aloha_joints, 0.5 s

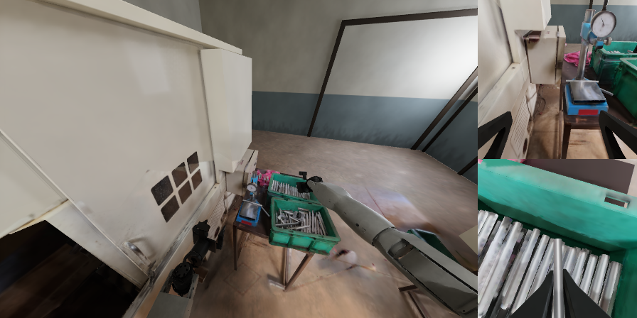R joints -44 -37 47 60 -67 -43 -15, 809 -358 127, 59 1 -81, 1 -100 -1, 10. L joints -23 13 -3 -121 8 17 10, 496 170 218, 93 -33 -17, -33 -94 0, 90. Torso joints -246. Base. Head 0 33. Camera 153 60 808, 83 0 -55, 0 -100 0
[-0.404, 0.222, -0.056, -2.117, 0.145, 0.290, 0.181, 1.00, -0.770, -0.652, 0.828, 1.042, -1.174, -0.759, -0.261, 0.11, -0.246, 0.000, 0.000, 0.000, 0.000, 0.581]

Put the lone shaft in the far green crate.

[-0.404, 0.222, -0.056, -2.117, 0.145, 0.290, 0.181, 0.99, -0.800, -0.666, 0.909, 1.028, -1.223, -0.715, -0.263, 0.00, -0.246, 0.000, 0.000, 0.000, 0.000, 0.581]
